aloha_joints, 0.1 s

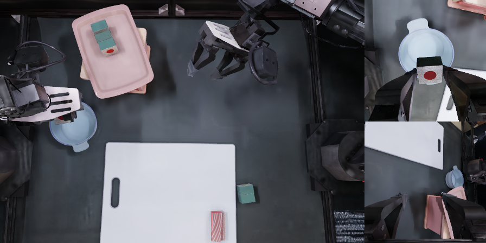R joints -46 12 6 46 75 -160, 185 -71 185, -47 52 -71, -2 80 60, 58. L joints 23 -18 40 5 68 -78, 101 256 129, 7 2 -100, 15 -99 -1, 36. Camera 2 -2 728, 14 -4 -99, -1 -100 4
[0.407, -0.308, 0.691, 0.093, 1.179, -1.362, 0.60, -0.804, 0.212, 0.106, 0.806, 1.306, -2.789, 0.98]

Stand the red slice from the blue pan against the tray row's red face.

[0.332, -0.322, 0.630, 0.204, 1.229, -1.453, 0.00, -0.779, 0.187, 0.217, 0.812, 1.309, -2.763, 1.00]
